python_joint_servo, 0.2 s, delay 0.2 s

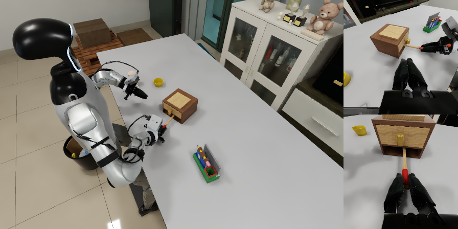R joints -8 -49 60 -17 49 3 -27, 275 -58 26, 78 45 -43, 50 -87 -1, 12. L joints 11 28 0 -43 -9 53 -40, 257 94 112, 65 -64 -42, -70 -71 0, 0. Camera 63 -555 719, 31 59 -74, 89 -46 0
right.servo_j([-0.139, -0.864, 1.051, -0.295, 0.857, 0.057, -0.474])
right.gripper.move(0.012)
left.servo_j([0.186, 0.492, 0.006, -0.755, -0.166, 0.923, -0.705])
left.gripper.move(0.000)

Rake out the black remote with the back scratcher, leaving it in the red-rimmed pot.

right.servo_j([-0.184, -0.824, 1.042, -0.247, 0.879, 0.079, -0.458])
right.gripper.move(0.000)
